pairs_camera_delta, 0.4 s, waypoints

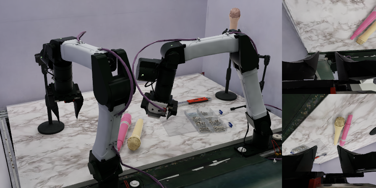R 59 76 1176, -18 90 41, -97 -22 6, 70. L -250 74 1101, -10 78 62, 93 -14 33, 55. Camera 671, 0 -92 -39

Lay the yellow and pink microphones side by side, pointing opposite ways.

R: position x=+11 y=+0 z=+2 rotation rx=+0.1 ry=+1.5 rz=-1.0 grip=-1 | L: position x=+0 y=+0 z=+0 rotation rx=+0.1 ry=-0.2 rz=+0.1 grip=+1
